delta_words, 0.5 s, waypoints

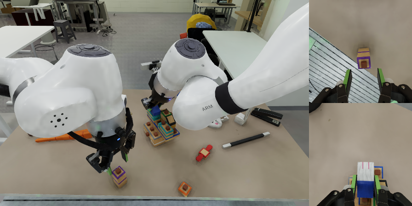R 3 438 529, -23 87 44, 88 0 48, 31. L -104 455 283, 0 100 0, 70 -1 71, 49. Camera 562, 1 62 78, 100 -1 0

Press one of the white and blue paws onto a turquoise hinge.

R right 1 down 15 near 1 tipnear 1 tipleft 1 close 31 L right 0 tipaway 0 close 1
